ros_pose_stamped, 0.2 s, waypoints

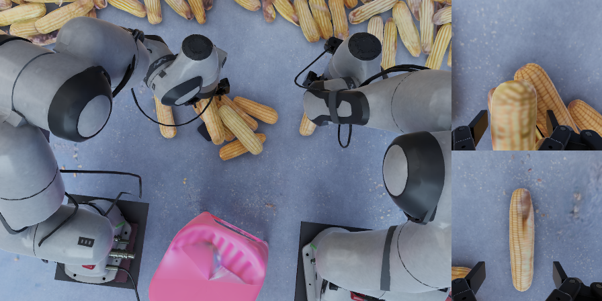R 442 -261 133, -1 0 -100, -25 -97 0, 84. L 405 80 68, -7 -3 -100, 41 -91 0, 74. Camera 71 -16 1304, 15 2 -99, 11 -99 0
right_pose: {position: {x: 0.4421, y: -0.2605, z: 0.1328}, orientation: {x: -0.992, y: 0.126, z: 0.004, w: 0.001}}
right_gripper: {position: 0.0837}
left_pose: {position: {x: 0.4053, y: 0.0799, z: 0.0683}, orientation: {x: 0.977, y: 0.207, z: -0.038, w: 0.008}}
left_gripper: {position: 0.0739}

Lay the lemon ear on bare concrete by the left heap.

right_gripper: {position: 0.0842}
left_gripper: {position: 0.0344}
